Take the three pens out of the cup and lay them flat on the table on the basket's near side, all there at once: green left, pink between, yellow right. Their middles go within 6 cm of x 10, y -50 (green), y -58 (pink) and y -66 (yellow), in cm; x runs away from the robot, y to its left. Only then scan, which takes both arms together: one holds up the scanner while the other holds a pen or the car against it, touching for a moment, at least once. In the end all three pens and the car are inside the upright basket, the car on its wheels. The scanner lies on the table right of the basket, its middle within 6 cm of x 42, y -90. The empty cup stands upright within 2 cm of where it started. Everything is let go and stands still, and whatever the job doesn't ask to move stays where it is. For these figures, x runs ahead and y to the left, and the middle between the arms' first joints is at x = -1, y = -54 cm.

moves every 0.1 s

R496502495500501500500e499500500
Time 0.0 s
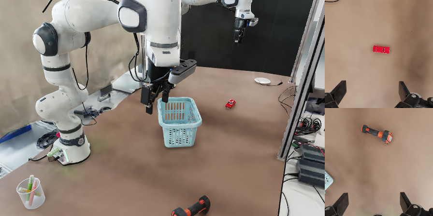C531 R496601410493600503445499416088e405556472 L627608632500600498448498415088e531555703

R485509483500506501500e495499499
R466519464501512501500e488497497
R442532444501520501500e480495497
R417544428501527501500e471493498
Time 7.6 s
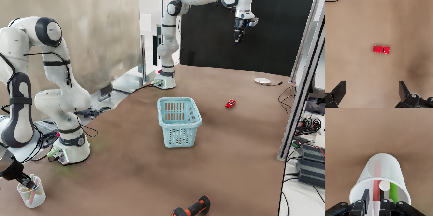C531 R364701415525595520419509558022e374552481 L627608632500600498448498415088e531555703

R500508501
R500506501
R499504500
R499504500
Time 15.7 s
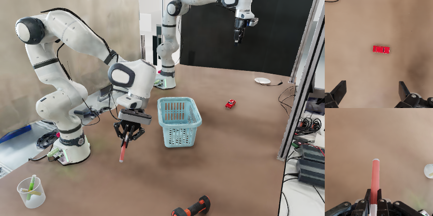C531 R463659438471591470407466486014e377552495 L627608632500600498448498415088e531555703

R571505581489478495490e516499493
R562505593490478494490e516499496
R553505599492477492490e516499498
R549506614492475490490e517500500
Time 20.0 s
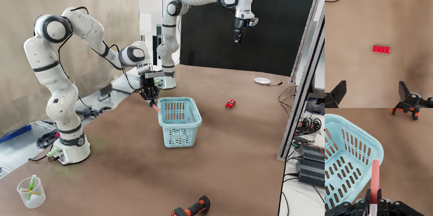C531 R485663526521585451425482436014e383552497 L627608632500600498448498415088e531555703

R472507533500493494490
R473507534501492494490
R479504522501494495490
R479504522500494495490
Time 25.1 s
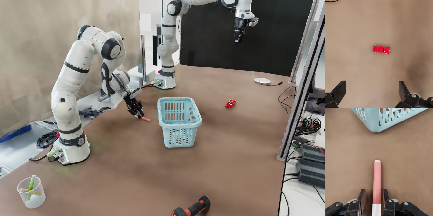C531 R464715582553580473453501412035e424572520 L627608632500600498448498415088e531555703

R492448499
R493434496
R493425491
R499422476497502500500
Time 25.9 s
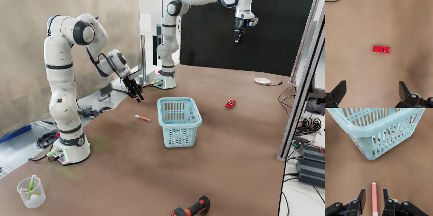C531 R465682575549581467446499416034e398556508 L627608632500600498448498415088e531555703

R507481454498504502500
R508486455499504502500
R509488455499505503500
R511488451499506504500
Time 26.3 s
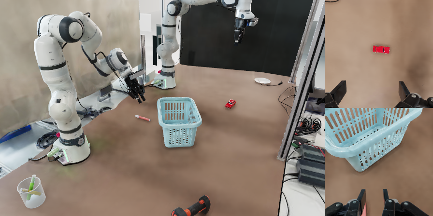C531 R469677563546581463441497420034e389554504 L627608632500600498448498415088e531555703

R509490460500504503500
R509490460500504503500
R509490457500505503500
R511489452500506503500
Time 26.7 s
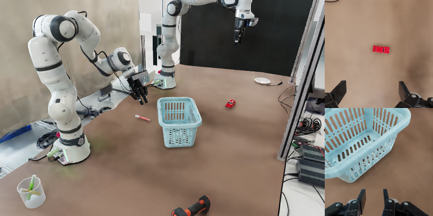C531 R473675553541581459436495424034e384553501 L627608632500600498448498415088e531555703

R508491461500504503500
R508491461500504503500
R508490459500505503500
R510489454500506503500
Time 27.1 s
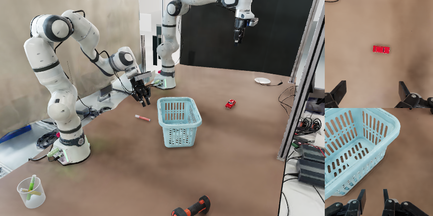C531 R477672542537582456431493428034e380553500 L627608632500600498448498415088e531555703

R507491462500505503500
R507491460500505503500
R507491459500505504500
R509490453500506504500
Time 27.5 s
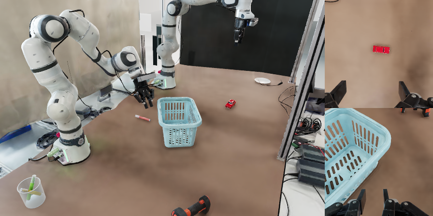C531 R482669531533582454427491432034e379552498 L627608632500600498448498415088e531555703

R506491461500505504500
R506491460500505504500
R505490459500506504500
R507489454500507505500
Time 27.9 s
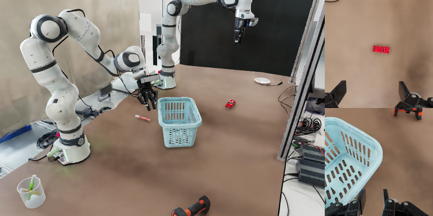C531 R486667520528583452423490437034e378552497 L627608632500600498448498415088e531555703

R504491463500505504500
R505490462500506504500
R506489462500506504500
R508488460500506505500
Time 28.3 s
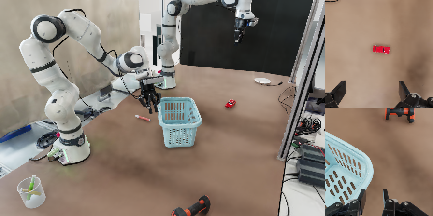C531 R489665509523583450419488442034e378552496 L627608632500600498448498415088e531555703

R506489469500505504500
R506490473500504504500
R504491477500504504500
R504492478500503504500
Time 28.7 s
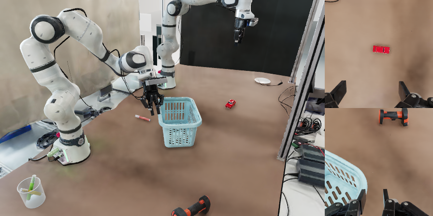C531 R491662501520583449417487446034e378552495 L627608632500600498448498415088e531555703

R504493480501503504500
R503495484501502504500
R502496487501502504500
R502497489501502504500
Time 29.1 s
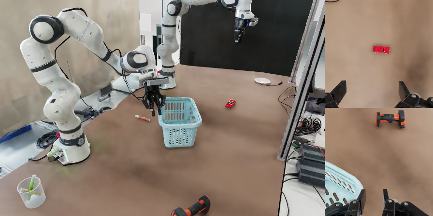C531 R493661496518584448415486449034e379552495 L627608632500600498448498415088e531555703

R502498490501501504500
R502498490501501504500
R502499489501501504500
R502499491501501504500
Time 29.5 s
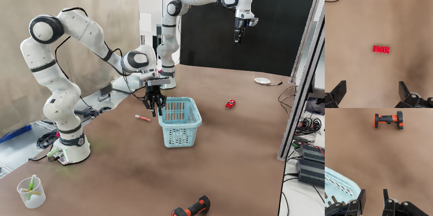C531 R494660494517584448415486450034e379552495 L627608632500600498448498415088e531555703

R501500493501501504500
R500500496501501503500
R499501498501500503500
R499501498501500503500
R499501498501500503500
R499501498501500503500
R499501498501500503500
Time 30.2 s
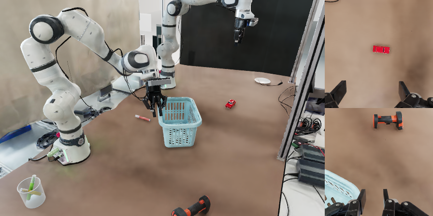C531 R494660493516584448414485450034e380552495 L627608632500600498448498415088e531555703

R499501498501500503500
R499501499501500503500
R499500494500501503500e503500501
R497501477500504503500e501500500
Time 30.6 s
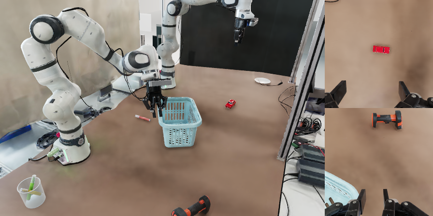C531 R494660491514584448414484451034e380552494 L627608632500600498448498415088e531555703

R493502451501509504500e499500499
R485504420503514505500e497500497
R472506392504519506500e493500496
R453509372506524506500e489500496
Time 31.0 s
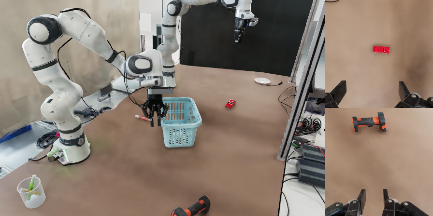C531 R490661467500586449409479464034e381552493 L627608632500600498448498415088e531555703

R458508407505517504500e487500498
R441508405506519503500e481501501
R421510403508522501500e476501505
R392513390510528501500e471502508
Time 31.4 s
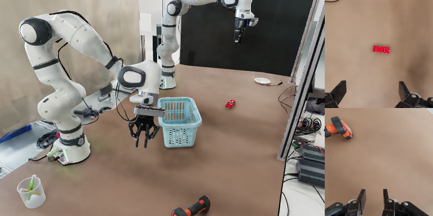C531 R472664433482588456405474486034e380552492 L627608632500600498448498415088e531555703

R413510420508521499500e474502509
R399512428510522497500e474503513
R384515442511524495500e473504518
R360519448512528493500e472505524
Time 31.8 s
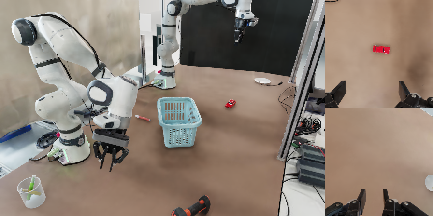C531 R439667406471592474404472509034e376552492 L627608632500600498448498415088e531555703

R393515467508521493500e476505522
R391517483508521491500e478505527
R393519500507522489500e481506531
R383522511508525487500e484507535
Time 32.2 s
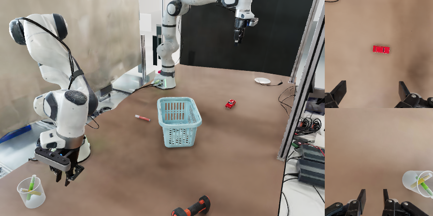C531 R401672397471595492408475531034e372553497 L627608632500600498448498415088e531555703

R383523521506526485500e486508539
R397522530504524485500e490509540
R419520536501521486500e494509539
R442518536499517487500e497509536
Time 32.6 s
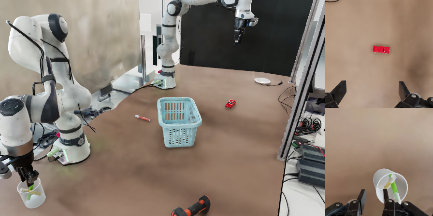C531 R366678403483598506417482553034e370554504 L627608632500600498448498415088e531555703

R463514531498513489500e498508531
R482510522497508492500e499507525
R497506512497504495500e498505519
R506504506496501497500
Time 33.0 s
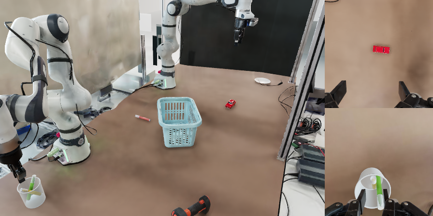C531 R357681409489599508422487561034e370555509 L627608632500600498448498415088e531555703

R509504503497500497500
R509504503497500498500
R509503502497500498500
R508503502497500498500
R508503502497500498500
R508503502497500498500
R508503502497500498500
R508503502497500498500
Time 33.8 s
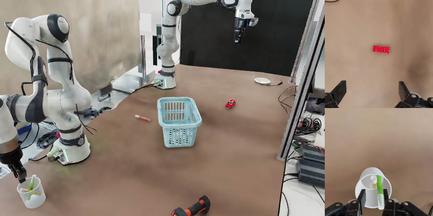C531 R357681410490599507422488561034e370556509 L627608632500600498448498415088e531555703

R508503502497500498500
R506501502
R504500501
R502500500
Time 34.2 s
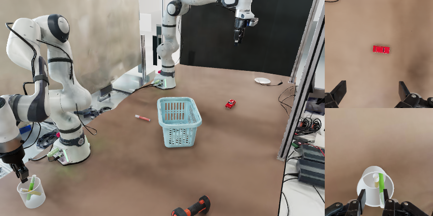C531 R359681410491599506421490561034e369556511 L627608632500600498448498415088e531555703

hold
hold
hold
R499509500500500500488
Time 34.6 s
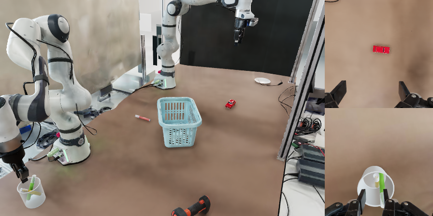C531 R359682410492600505421490561033e369556511 L627608632500600498448498415088e531555703

R497517501500500500488
R496524501500500500490
R494528502
R493529501
